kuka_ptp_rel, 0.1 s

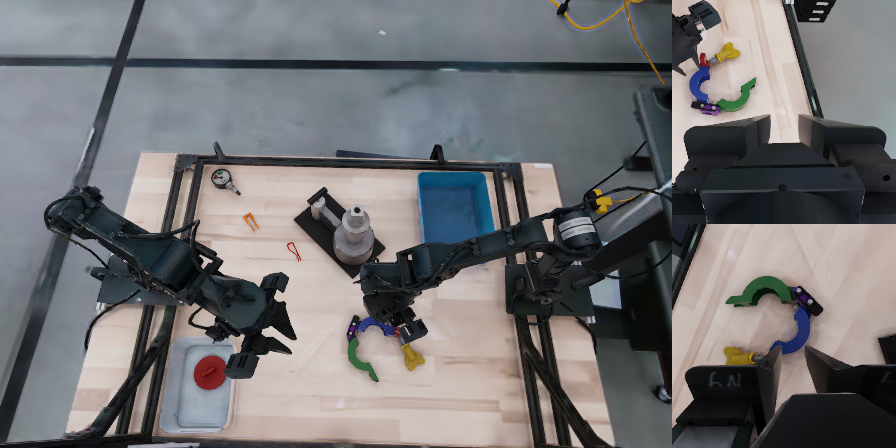R joints 9 103 67 -39 -13 -18, -85 -91 71, -26 23 -94, 88 46 -13, 25. L joints -26 82 83 -46 -1 160, -185 104 292, -32 -63 -71, -95 22 23, 22. Camera -297 23 1031, 42 1 -91, 3 -100 1

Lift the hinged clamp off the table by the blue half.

R: PTP_REL {A1 1.07, A2 1.77, A3 2.60, A4 -2.37, A5 2.24, A6 3.23}
R: GRIP(24.2)
L: GRIP(22.0)
